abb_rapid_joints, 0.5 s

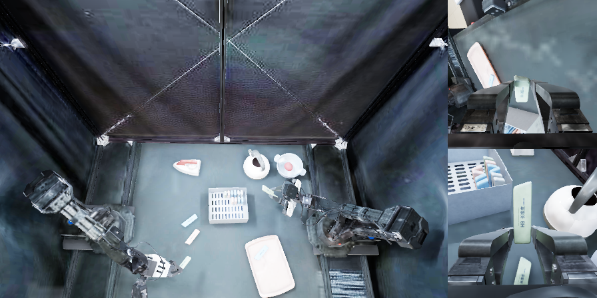R joints -39 -25 78 -28 -25 11, 145 -216 94, 37 77 -52, 92 -36 13, 20. L joints -37 -19 46 31 30 45, -165 155 151, -14 -61 -78, 23 75 -62, 20. Camera -211 -2 1252, 44 0 -90, 1 -100 1
T_ROB_R: MoveAbsJ [-39.3,-24.9,77.9,-28.3,-25.0,10.8], vmax, fine, tool0;
T_ROB_R: g_MoveTo 20.3;
T_ROB_L: MoveAbsJ [-37.3,-18.8,46.1,31.2,30.4,45.3], vmax, fine, tool0;
T_ROB_L: g_MoveTo 20.1;

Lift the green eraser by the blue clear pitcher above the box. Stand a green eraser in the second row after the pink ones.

T_ROB_R: MoveAbsJ [-44.2,-8.6,76.5,-38.3,-58.0,7.1], vmax, fine, tool0;
T_ROB_R: g_MoveTo 0.0;
T_ROB_L: MoveAbsJ [-24.8,-20.4,47.6,26.6,19.4,36.8], vmax, fine, tool0;
T_ROB_L: g_MoveTo 0.0;
